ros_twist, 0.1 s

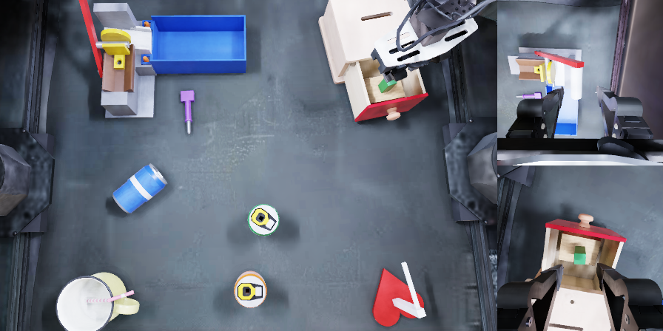R 159 -258 132, -1 0 -100, -37 93 0, 39. L 320 241 218, -2 2 -100, 100 2 -2, 45. Camera -108 3 744, 18 0 -98, -2 -100 0

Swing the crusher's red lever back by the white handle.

right_twist: {linear: {x: 0.000, y: 0.000, z: 0.000}, angular: {x: 0.00, y: 0.00, z: 0.00}}
right_gripper: {position: 0.040}
left_twist: {linear: {x: -0.002, y: 0.002, z: -0.066}, angular: {x: 0.02, y: 0.02, z: -0.06}}
left_gripper: {position: 0.046}
